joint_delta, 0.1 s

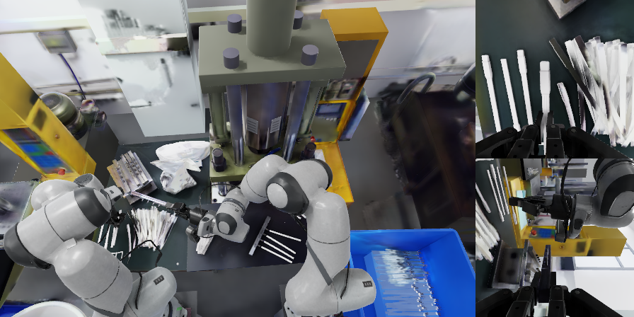R joints 4 42 38 -133 150 114 74, 399 258 192, 42 91 -2, 1 2 100, 16. L joints 37 19 -5 -140 12 152 23, 376 522 75, -13 0 -99, -4 -100 1, 8. Camera -101 -28 1327, 53 -1 -85, -6 -100 -2

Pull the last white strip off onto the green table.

R500500500500500500501484 L487588520557518529467492
